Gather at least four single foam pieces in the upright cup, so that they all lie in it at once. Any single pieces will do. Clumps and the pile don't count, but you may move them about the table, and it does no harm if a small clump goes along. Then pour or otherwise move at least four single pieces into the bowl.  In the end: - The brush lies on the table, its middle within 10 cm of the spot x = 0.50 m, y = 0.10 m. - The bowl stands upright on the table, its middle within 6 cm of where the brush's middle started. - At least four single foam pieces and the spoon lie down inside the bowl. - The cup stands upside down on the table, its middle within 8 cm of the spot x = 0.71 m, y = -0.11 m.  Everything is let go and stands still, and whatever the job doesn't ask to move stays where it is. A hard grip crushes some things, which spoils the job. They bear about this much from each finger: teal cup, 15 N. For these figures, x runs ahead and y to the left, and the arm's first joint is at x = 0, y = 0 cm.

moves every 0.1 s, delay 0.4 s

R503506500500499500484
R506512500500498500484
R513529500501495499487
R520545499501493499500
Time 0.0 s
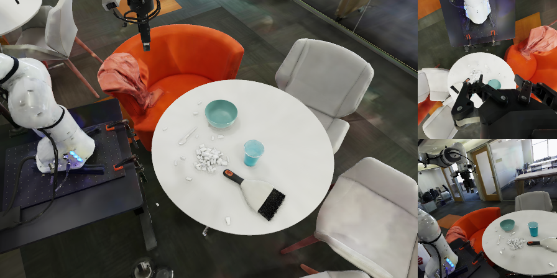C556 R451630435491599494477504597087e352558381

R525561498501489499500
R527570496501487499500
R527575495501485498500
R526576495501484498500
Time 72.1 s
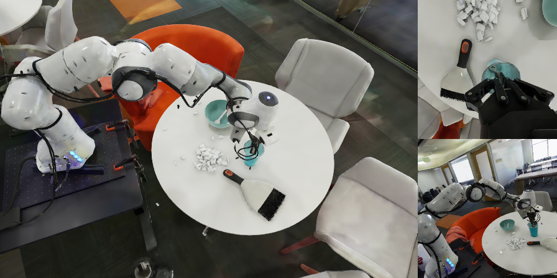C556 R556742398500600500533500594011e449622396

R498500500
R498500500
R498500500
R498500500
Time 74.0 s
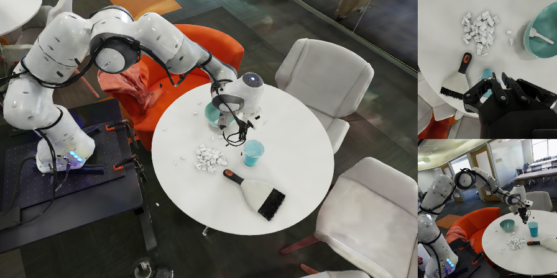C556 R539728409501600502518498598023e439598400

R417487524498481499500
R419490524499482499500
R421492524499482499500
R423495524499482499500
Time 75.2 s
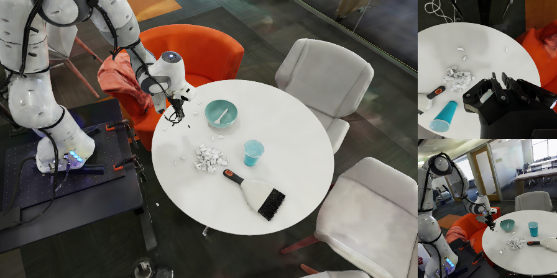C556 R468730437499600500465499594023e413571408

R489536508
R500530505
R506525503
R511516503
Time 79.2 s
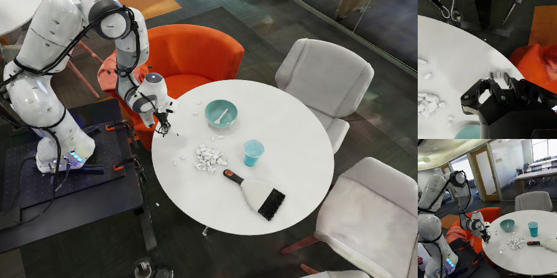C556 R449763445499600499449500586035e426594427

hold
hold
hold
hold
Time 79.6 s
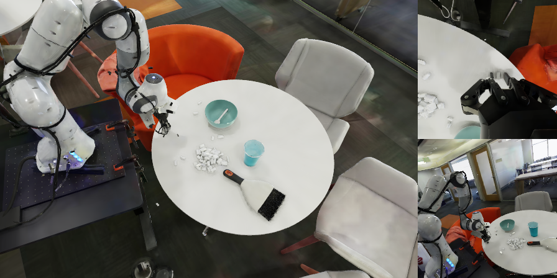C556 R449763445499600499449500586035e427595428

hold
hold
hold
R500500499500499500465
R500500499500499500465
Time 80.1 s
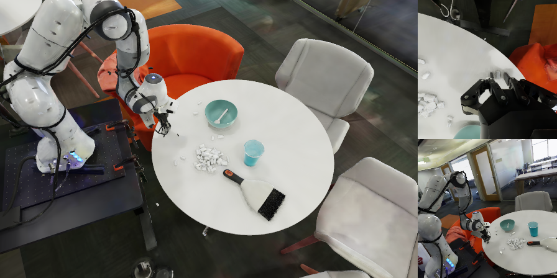C556 R449763445500600500449500586035e427595428

R499500499500500500468
R499501497500500501478
R499501497499500501488
R499501497499500501492
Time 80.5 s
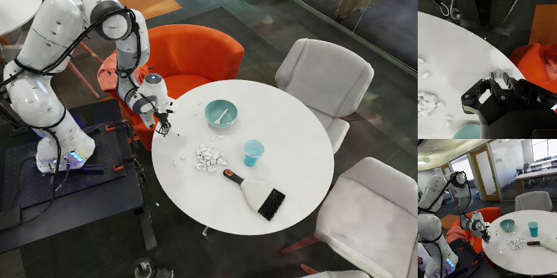C556 R449763446501600500448500586027e427595428

R499501497499501501492
R499501497499501501492
R499501497
R499501497
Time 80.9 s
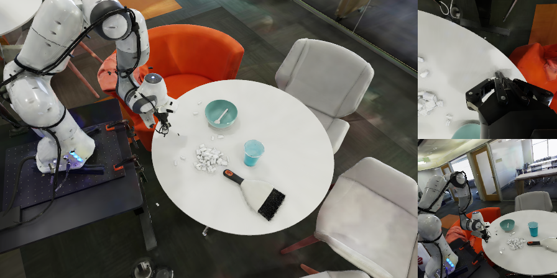C556 R449763446501600500448500585008e427595428

R499501497
R499501497
R501494496
R503487495
R519475488
R534463483
R551453478
R561448474
R565450472
R565453473
R564458476
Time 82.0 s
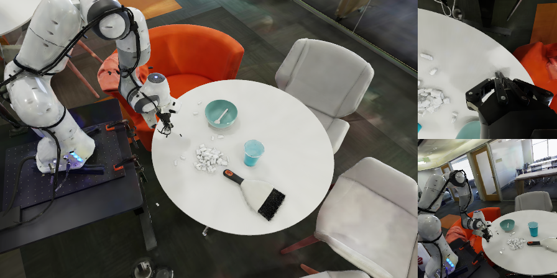C556 R455760442501600499449501586008e427592424

R564461478502498501492
R565464478501497501492
R567466478501498501492
R568468478
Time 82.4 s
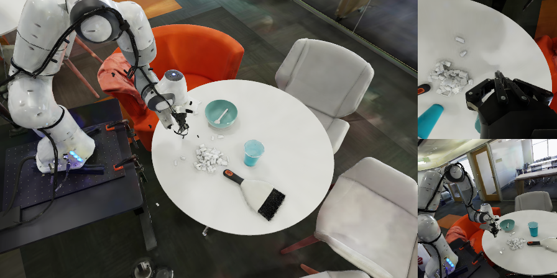C556 R475748432501600499450502587008e428585410

R569470478
R570474479
R572478480502498501492
R574483480503498502492
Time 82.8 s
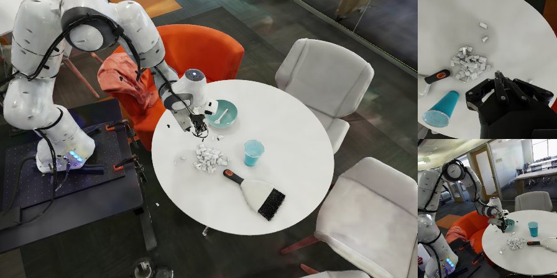C556 R495738422501600499450502587008e429583400

R576487481503499502492
R577491481503499502492
R577494482504500501492
R572499486504500501492
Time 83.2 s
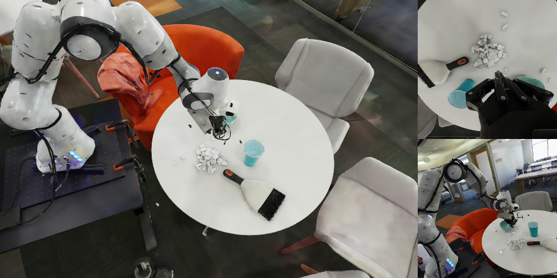C556 R516729412501600497449503586008e432585394

R567504488504500501492
R557510493504500501492
R549514496504500501492
R535514501504499500492
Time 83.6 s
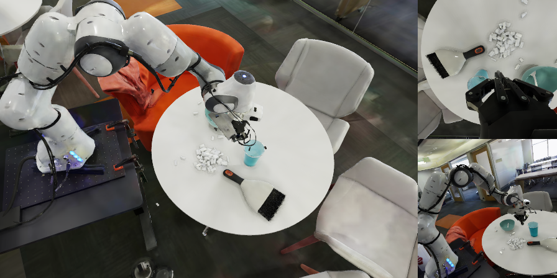C556 R536725402501600497449503586008e438594390

R525513505504499500492
R516507507504500500492
R510501508504500501492
R507496508504500501492
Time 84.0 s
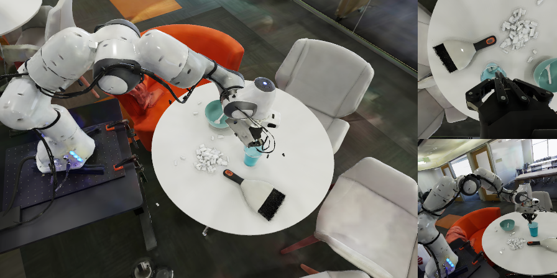C556 R551729396500600497449503586008e445607388

R505494509504500501492
R504494509504500500492
R503495509504500500492
R503495509504500500492
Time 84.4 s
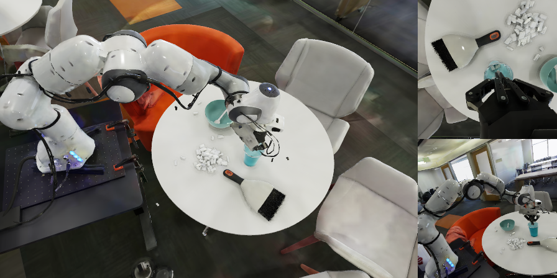C556 R554732395500600497448503586008e447613388

R503495509504500500492
R503495509504500500492
R503495509504500500492
R503495509504500500492
R502496507503500501492
R501497504
R501499502
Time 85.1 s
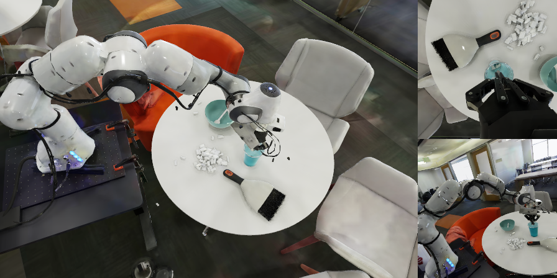C556 R555731396500600497449503586008e447613388

hold
hold
hold
hold
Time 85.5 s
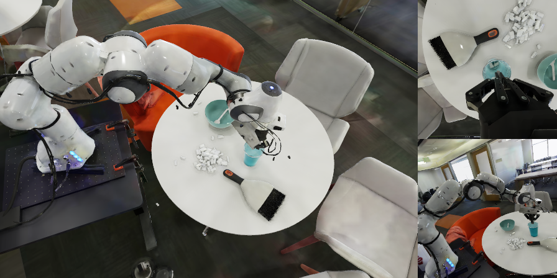C556 R555730397500600499449501586008e447613388

hold
hold
hold
hold
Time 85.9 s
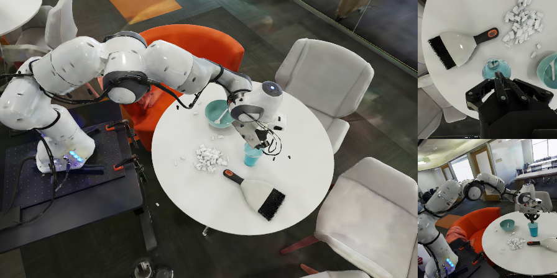C556 R555730398500600500449500586008e448614388

hold
R499505500
R500510500
R500517500
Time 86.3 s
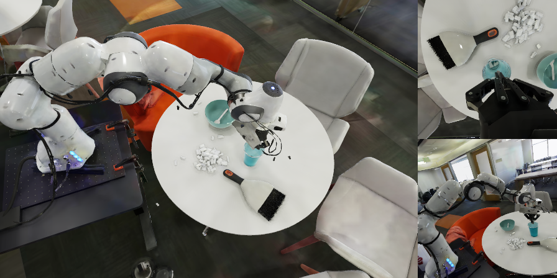C556 R555730398500600500449500586008e448614388

R501521500
R502520500
R504518500
R506514500
R507512500500500497492
R507510500500500497492
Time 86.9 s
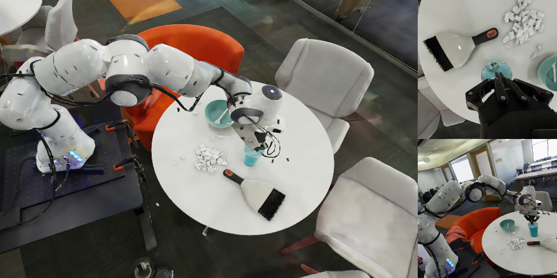C556 R554735398498600500449499586008e448616388

R507509500500500497492
R507509500500500496492
R507509500500500496492
R506507500500500497492
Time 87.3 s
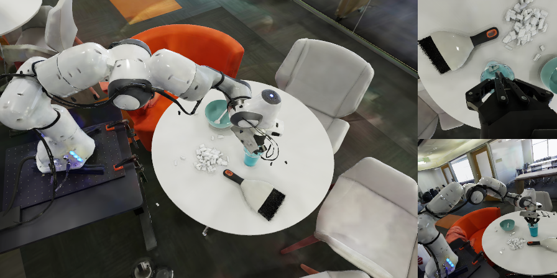C556 R554739398497600500449498586008e449620388

R506505500500500497492
R506502500500500497492
R506501500500500497492
R506501500500500497492
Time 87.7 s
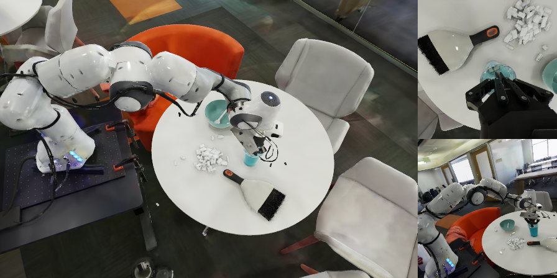C556 R554741398497600500449498586008e449621388

R505501500500500497492
R505501500500500497492
R505502500
R505502500
R505502500
R505501500
R505501500500500497492
R504501500
R503501500
R503501500
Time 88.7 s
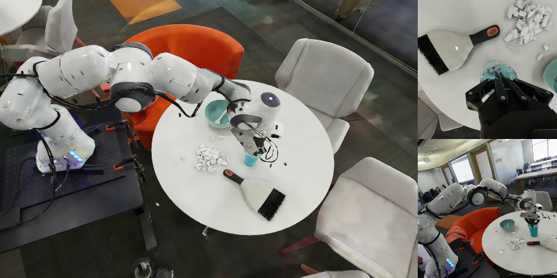C556 R554742398498600501449498586008e450622388

R503501500
R503501500
R503501500
R503501500
R502501499
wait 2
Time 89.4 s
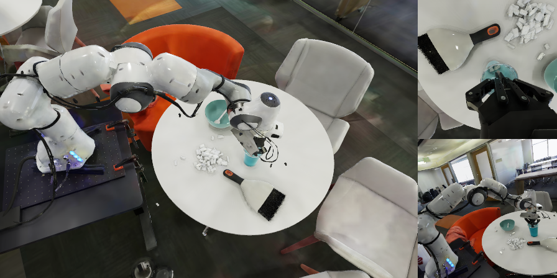C556 R555742398498600501449499586008e450622388

hold
hold
R498500499499499500514
R498500499499500500514
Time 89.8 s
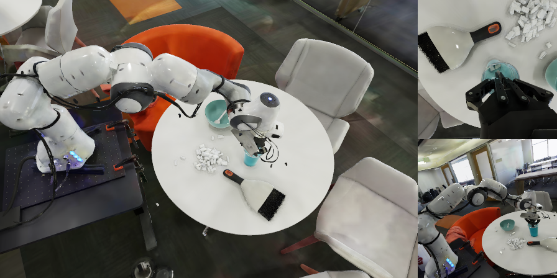C556 R556742398500600501449499586008e450622388

R498500499499500500513
R498500499499500500505
R498500499
R498500499
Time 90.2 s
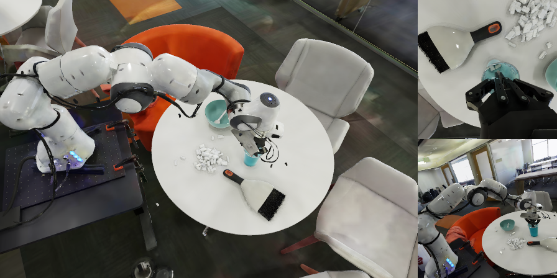C556 R556742398500600501449499586013e450622388

R498500499
R498500499
R498500499
R498500499
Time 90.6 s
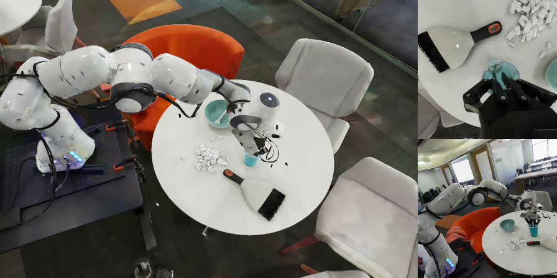C556 R556742398500600501449499586022e450622388

R498500499
R498494499
R498487499
R497470497499502500500
R495454495499505501500
R488450486499515501500
R479452479500526502500
R471465474500533503500
R468476472500536504500
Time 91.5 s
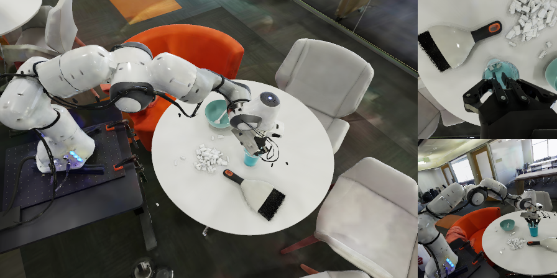C556 R557740398501600501449500586022e449621388

R468486472500538503500
R470493473500538502500
R471498475500539501500
R472501476500539501500
